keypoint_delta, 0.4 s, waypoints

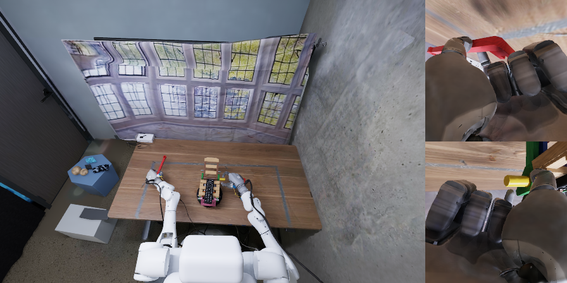R 91 1142 620, -53 81 27, -21 18 -96, 38, tips -55 -145 233, -51 -190 233, -23 -147 130, -4 -151 127, 16 -156 123. L -398 1221 733, 7 84 54, -99 -1 14, 12, tips -64 155 220, -65 177 221, -30 149 127, -9 149 125, 11 154 120. Camera 1293, 1 76 65, 100 -1 0

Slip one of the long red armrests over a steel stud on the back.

R500500500501499504499501496t500500500i500500500r500500500 L511455508517489514493491514t500500500i500499500
